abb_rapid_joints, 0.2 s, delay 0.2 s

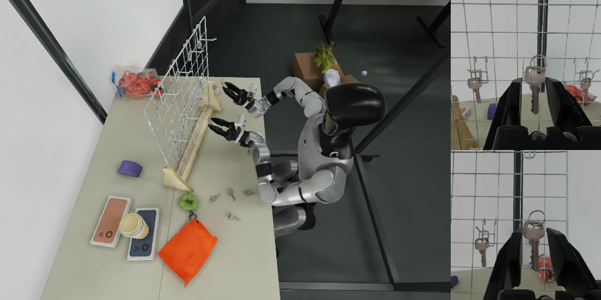R joints -46 -71 80 13 40 -71 -67, 348 -260 249, 80 -12 58, -15 -99 1, 24. L joints -54 6 -51 -1 -24 12 59, 375 -70 256, 93 -16 33, -16 -99 -1, 24. Camera 276 420 885, 6 -52 -85, -99 -11 0
T_ROB_R: MoveAbsJ [-45.8,-70.8,80.4,13.0,40.0,-71.3,-67.4], vmax, fine, tool0;
T_ROB_R: g_MoveTo 23.7;
T_ROB_L: MoveAbsJ [-54.2,6.3,-50.7,-1.3,-23.6,11.6,58.7], vmax, fine, tool0;
T_ROB_L: g_MoveTo 23.7;

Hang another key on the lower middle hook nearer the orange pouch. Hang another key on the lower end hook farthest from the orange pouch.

T_ROB_R: MoveAbsJ [-47.3,-67.1,81.1,18.5,45.1,-72.1,-62.6], vmax, fine, tool0;
T_ROB_R: g_MoveTo 19.0;
T_ROB_L: MoveAbsJ [-54.9,6.0,-49.8,5.0,-23.3,6.9,55.8], vmax, fine, tool0;
T_ROB_L: g_MoveTo 19.2;
